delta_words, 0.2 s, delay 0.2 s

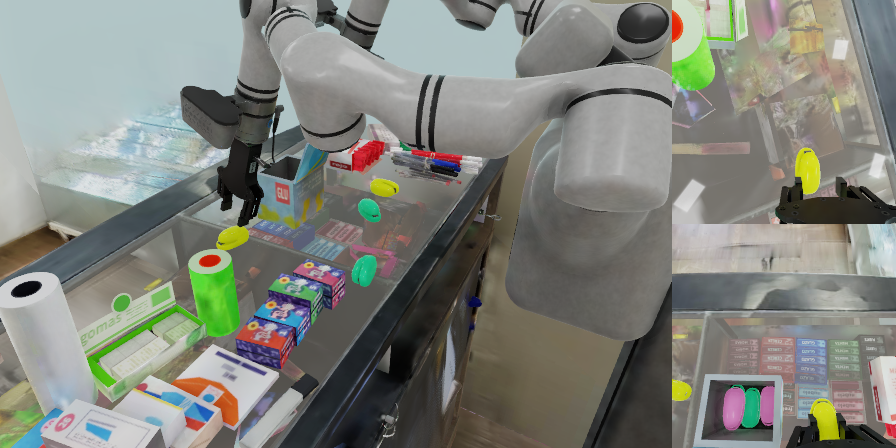R -23 331 897, -31 94 15, 46 1 89, 22. L -164 398 708, -25 96 11, -69 -26 67, 41. Camera 463, 0 51 86, 100 0 0

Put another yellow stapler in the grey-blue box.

R left 13 down 1 near 5 cw 2 close 10 L right 0 open 1
